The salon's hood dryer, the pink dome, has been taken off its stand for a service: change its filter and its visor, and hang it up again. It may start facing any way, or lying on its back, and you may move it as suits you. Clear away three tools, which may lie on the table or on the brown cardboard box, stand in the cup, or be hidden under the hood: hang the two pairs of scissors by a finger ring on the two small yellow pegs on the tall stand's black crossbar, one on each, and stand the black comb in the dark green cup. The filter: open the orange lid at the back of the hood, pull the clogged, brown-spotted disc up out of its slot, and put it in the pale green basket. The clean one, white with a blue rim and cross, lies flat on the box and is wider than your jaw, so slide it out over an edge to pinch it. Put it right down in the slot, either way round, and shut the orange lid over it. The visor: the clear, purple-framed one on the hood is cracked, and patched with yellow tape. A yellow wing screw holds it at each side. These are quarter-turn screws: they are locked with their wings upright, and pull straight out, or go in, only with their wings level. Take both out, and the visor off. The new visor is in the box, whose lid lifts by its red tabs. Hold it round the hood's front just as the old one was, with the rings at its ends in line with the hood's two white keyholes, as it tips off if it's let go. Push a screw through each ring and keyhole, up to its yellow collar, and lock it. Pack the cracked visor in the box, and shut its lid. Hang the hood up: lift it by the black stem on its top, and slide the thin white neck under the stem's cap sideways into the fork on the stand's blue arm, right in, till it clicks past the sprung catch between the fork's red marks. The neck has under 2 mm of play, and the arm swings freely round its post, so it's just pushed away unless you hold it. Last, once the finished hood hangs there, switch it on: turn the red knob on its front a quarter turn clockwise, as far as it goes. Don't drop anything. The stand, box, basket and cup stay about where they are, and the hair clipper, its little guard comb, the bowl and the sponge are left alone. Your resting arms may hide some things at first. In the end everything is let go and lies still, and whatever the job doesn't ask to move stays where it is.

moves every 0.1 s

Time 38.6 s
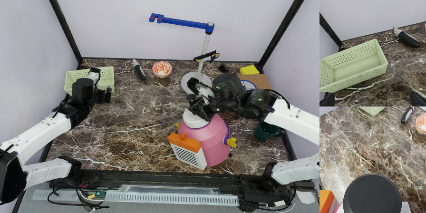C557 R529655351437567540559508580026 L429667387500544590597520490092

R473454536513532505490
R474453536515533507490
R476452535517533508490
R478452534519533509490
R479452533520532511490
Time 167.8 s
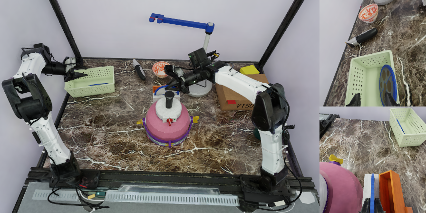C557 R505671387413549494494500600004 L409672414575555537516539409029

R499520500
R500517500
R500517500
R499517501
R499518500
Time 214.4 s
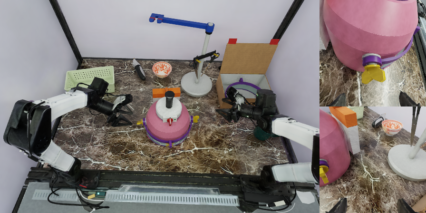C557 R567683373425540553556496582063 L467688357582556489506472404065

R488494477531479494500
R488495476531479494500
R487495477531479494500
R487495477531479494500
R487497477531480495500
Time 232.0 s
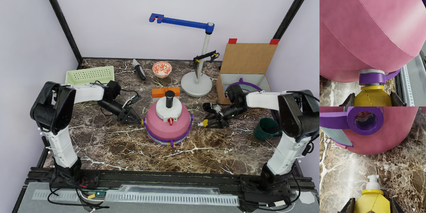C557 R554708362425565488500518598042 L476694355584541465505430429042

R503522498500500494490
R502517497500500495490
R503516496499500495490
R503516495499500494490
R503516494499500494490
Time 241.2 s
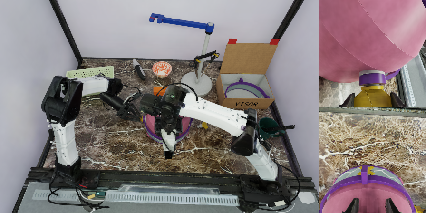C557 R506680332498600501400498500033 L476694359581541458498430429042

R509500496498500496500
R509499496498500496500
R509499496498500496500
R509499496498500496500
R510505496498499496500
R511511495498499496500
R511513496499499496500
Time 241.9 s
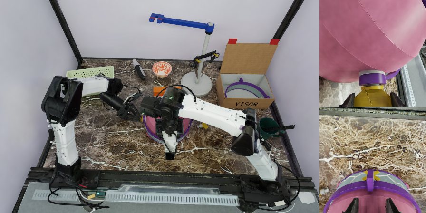C557 R509684331504600498400504499033 L476694359581541458498430429042

R504509498
R495502502502498505500
R490501504503498508500
R485502505503498509500
R482504507504498511500
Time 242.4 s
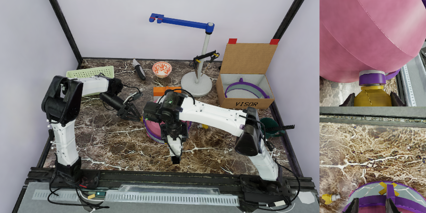C557 R515688328513599495401513499033 L476694359581541458498430429042

R477505508504498512500
R475503509504498513500
R469500511505498516500
R468498512506498517500
R467498512506498517500
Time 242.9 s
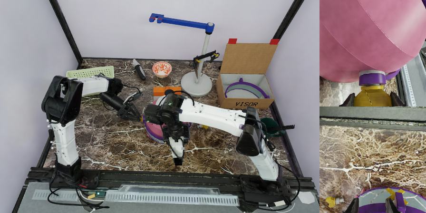C557 R518689327517598493401517499033 L476694359581541458498430429042

R466497513506498517500
R464497513506498518500
R465498513506499517500
R466498512506499517500
R469499511505500514500
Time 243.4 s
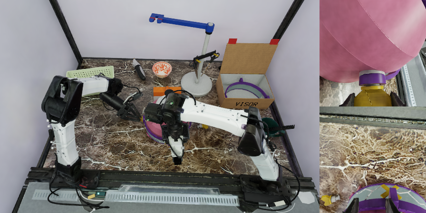C557 R516688328512599495401511497033 L476694359581541458498430429042

R473501510504500512500
R478503508503500509500
R481502507503500508500
R485502505502500506500
R490502504501500504500
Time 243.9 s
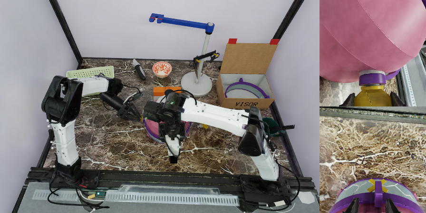C557 R510688330503600499400503497033 L476694359581541458498430429042

R494502502
R498502501
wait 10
R501505500
R500509500
R500512501
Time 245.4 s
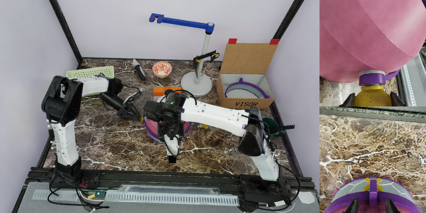C557 R509688330501600499400501497033 L476694359581541458498430429042

R500514501501501499500
R501517501
R500517501
R499514502
R499510503
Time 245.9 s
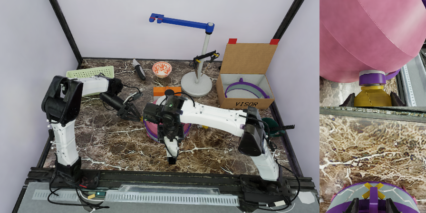C557 R509692330502600499400502497033 L476694359581541458498430429042

R500508502
R501507502
R501505501
R501505501
R501505501
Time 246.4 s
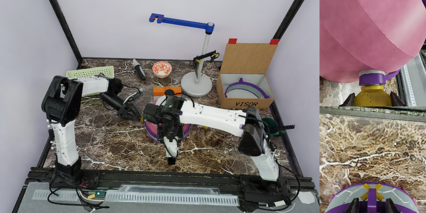C557 R509693331502600499400502497033 L476694359581541458498430429042

R502504502501501500467
R501502502501501500468
R500500502501501500482
R501499501501500500492
R501499501501500500492
R501499501501501500491
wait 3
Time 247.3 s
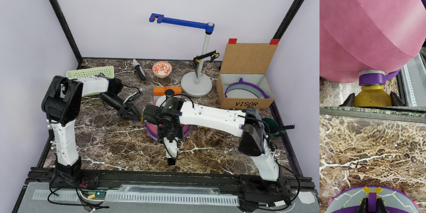C557 R509694330502600499400502497010 L476694360581541458498430428042

hold
L500500499503500501490
L500501500507500501490
L499501500514500502490
L498501501521500503490
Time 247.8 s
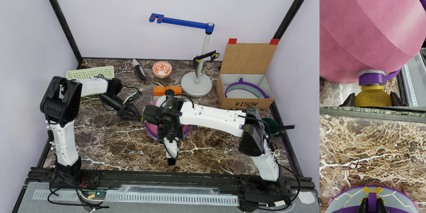C557 R509694330502600499400501497010 L476694359582541460498432426042

L498501501527500504490
L498501503530500505490
L498501503530500506490
L499501504530500506490
L499501504529500506490
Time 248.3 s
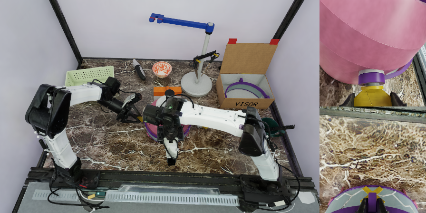C557 R509694330502600499400501497010 L476694359582551475498459409042

L499500504529499506490
L499500504528499506490
L499500504527499506490
L499500504524499505490
L498501503521499504490
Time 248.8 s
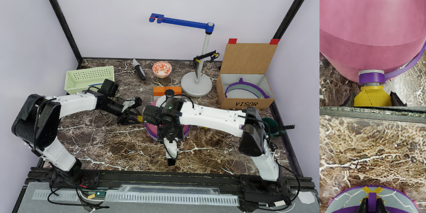C557 R509694330502600499400502497010 L476694359581558492499487401042

L498501503515499504490
L499500503510499504490
L498500503507500504490
L498500502506500503490
L498500502506500503490
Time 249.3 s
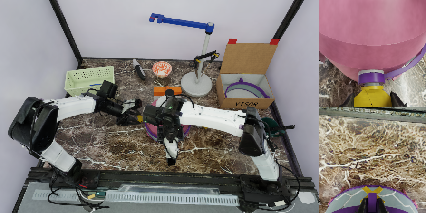C557 R509694330502600499400502497010 L476694359581559495500492400042

L498500502506500503490
L498500502506500503490
L498501502504500502490
L498501502
L499501502
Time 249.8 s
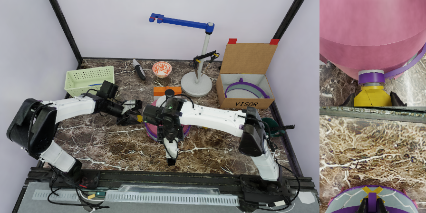C557 R509694330502600499400501497010 L475693360580560498499498400042

L499501502
L499501502
L499501502
hold
L497501500
L494501500498499501490
L491501499
L490501497497499500490
L487501497496498500490
L487501496496499500490
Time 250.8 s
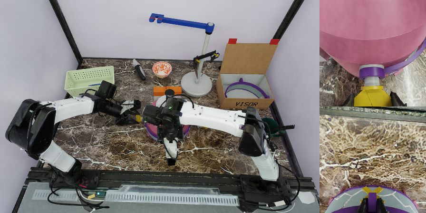C557 R509694330502600499400502497010 L474694360579561498499498400042

L489501496497499500490
L490499496
L490499496
L490499496
L491498497499501499490
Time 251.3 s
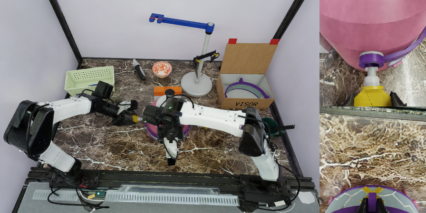C557 R509694330502600500400502497010 L470694360579562499501498400042

L492497498500502499490
L495496498
L498495498
L500494498500501497490
L500494499499501497490
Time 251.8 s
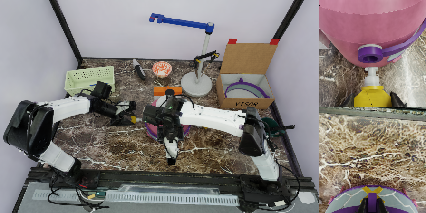C557 R509694330502600500400502497010 L468695360578563499500499400042

L500494499499501497490
L500494499499501497490
L501494499499501497490
L502494499499501497490
L503494499499501497490
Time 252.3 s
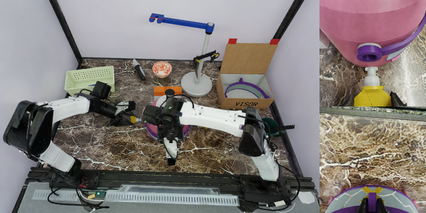C557 R509694330502600500400502497010 L468695359578562498499498400042

L502494500
L502495501
L501496502
L501497503
L501498502
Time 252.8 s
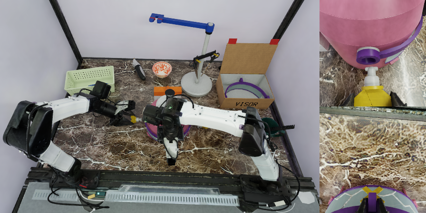C557 R509694330502600500400502497010 L468694359579561497499497400042

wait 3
R500498487 L495501500500499501490
R500495475 L490501499500499502490
R501493465 L485502499500498503490
R504491458 L482504497500499503490
R507491460501496499491 L487505496
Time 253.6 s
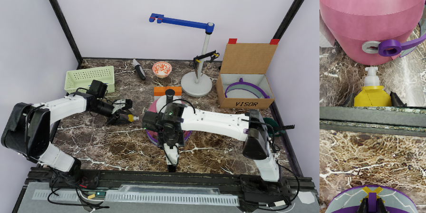C557 R509692322502600500400502497010 L464693360579561500501498400042

R508493466503492500491 L492506495
R518495471504486498491 L497506495
R526497473506481497491 L498505495
R533498477506479497491 L498505496
R536498481507479497491 L498505497
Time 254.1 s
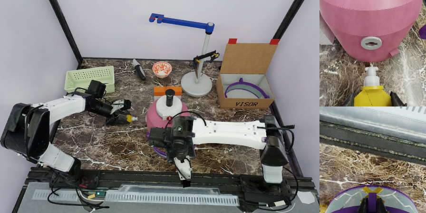C557 R520689310508600502402508482010 L463693359578562499500498400042

R534499485506481497491 L499504497
R534501490506485497491 L499504498
R535503492505488497491 L499504498
R539505494504490496491 L499504498
R528504496503492498491 L499504498
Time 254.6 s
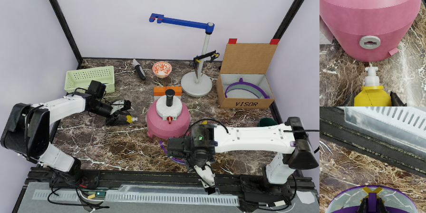C557 R535687305513599507405515472010 L463693359578562499500498400042

R529504498501495499491 L499503499
R532506499500497498491
R541508499499499497491
R530507500
R530507504498506501491
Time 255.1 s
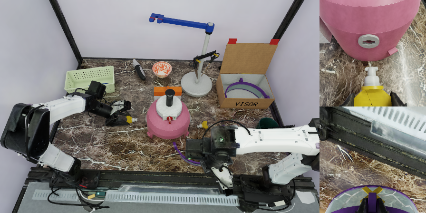C557 R550687304515599507406516471010 L463694359578562498500497400042

R533510507498512503491
R529512506498512503491
R522511506498516505491
R513511506498518506491
R511515507497522506491
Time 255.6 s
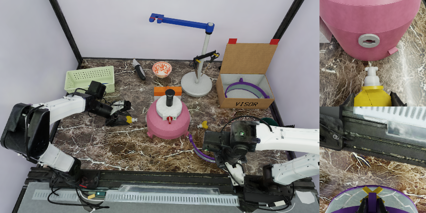C557 R563688306511599502401512490010 L463694359578563499500498400042

R510516507498524506491
R504515505498523507491
R501516504498522507491
R497516504497519506491
R495515503497516506492
